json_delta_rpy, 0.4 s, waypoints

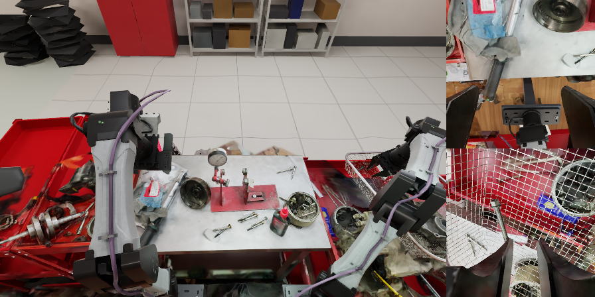R 384 -497 154, 27 -9 -96, -92 -32 -23, 25. L 276 268 310, 44 -2 -90, -2 -100 1, 87. Camera -93 64 829, 65 0 -76, 0 -100 0

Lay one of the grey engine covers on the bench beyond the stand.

{"right": {"position": {"x": -77.3, "y": -13.5, "z": 70.9}, "rotation": {"roll": -5.5, "pitch": 6.5, "yaw": -10.3}, "grip": 0.30}, "left": {"position": {"x": -0.1, "y": -0.1, "z": 0.1}}}
